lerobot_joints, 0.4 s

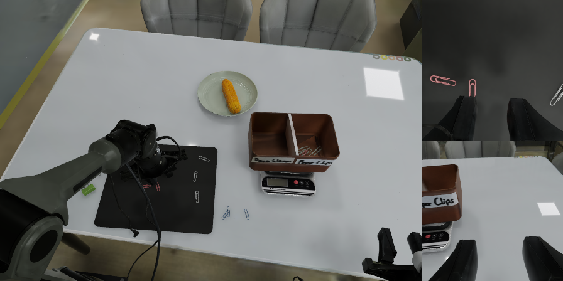R joints -1 14 -8 -9 17 10, 191 -289 177, 95 0 -32, 1 -100 3, 36. L joints -17 93 -53 -4 47 -41, 288 217 61, 12 -4 -99, 47 -88 9, 23. Camera 4 35 733, 52 9 -85, 18 -98 0
{"right_j1.pos": -0.7, "right_j2.pos": 13.7, "right_j3.pos": -8.4, "right_j4.pos": -8.9, "right_j5.pos": 17.5, "right_j6.pos": 9.6, "right_grip.pos": 43, "left_j1.pos": -16.8, "left_j2.pos": 92.5, "left_j3.pos": -52.8, "left_j4.pos": -3.8, "left_j5.pos": 47.1, "left_j6.pos": -41.2, "left_grip.pos": 28}

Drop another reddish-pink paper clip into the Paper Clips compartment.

{"right_j1.pos": -0.7, "right_j2.pos": 13.7, "right_j3.pos": -8.4, "right_j4.pos": -8.9, "right_j5.pos": 17.5, "right_j6.pos": 9.6, "right_grip.pos": 43, "left_j1.pos": -16.1, "left_j2.pos": 97.6, "left_j3.pos": -50.5, "left_j4.pos": -4.6, "left_j5.pos": 46.9, "left_j6.pos": -40.0, "left_grip.pos": 27}
